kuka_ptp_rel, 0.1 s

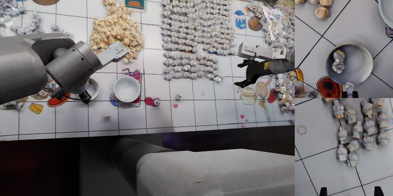R joints 114 75 -144 -109 33 35 43, 318 -358 98, 4 10 -99, 95 -31 1, 68. L joints -89 66 118 -126 -108 62 33, 253 230 75, 0 0 -100, -75 -66 0, 7. Camera 146 212 699, 13 -30 -94, -5 -95 30

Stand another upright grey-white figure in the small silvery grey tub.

R: PTP_REL {A1 0.16, A2 0.90, A3 -0.02, A4 1.29, A5 -0.67, A6 -1.84, A7 0.98}
R: GRIP(69.9)
L: PTP_REL {A1 -0.10, A2 -0.46, A3 0.18, A4 0.34, A5 -3.42, A6 -1.54, A7 2.93}
L: GRIP(2.6)
